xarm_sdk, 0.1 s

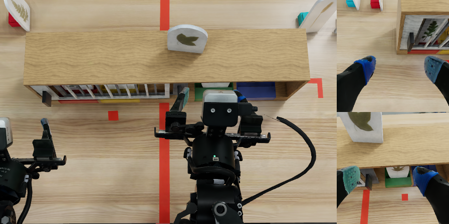R 301 -82 182, 89 -4 -46, -5 -100 -1, 68. L 265 228 128, 83 0 -56, 1 -100 0, 63. Camera 135 -14 822, 21 0 -98, -1 -100 0
right.set_servo_cartesian([300.6, -82.1, 182.4, -178.7, -62.5, -3.9])
right.set_gripper_position(612)
left.set_servo_cartesian([264.6, 228.2, 127.6, 179.8, -56.2, 0.5])
left.set_gripper_position(571)

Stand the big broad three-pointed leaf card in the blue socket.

right.set_servo_cartesian([321.9, -59.4, 210.2, -178.4, -60.5, -6.1])
right.set_gripper_position(619)
left.set_gripper_position(578)
